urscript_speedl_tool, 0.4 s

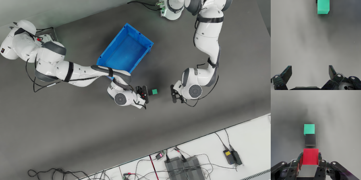R 61 1326 29, 41 91 9, 19 1 -98, 35. L 324 1300 49, 1 100 1, -18 -1 98, 85. Camera 1403, 0 100 5, 100 0 0

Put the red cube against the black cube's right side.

speedl(in_tool([-0.015, -0.007, 0.049, 0.02, 0.00, -0.07]), a=5) # right
rq_move(254) # right
speedl(in_tool([0.000, 0.000, 0.000, 0.00, 0.00, 0.00]), a=5) # left
rq_move(1) # left
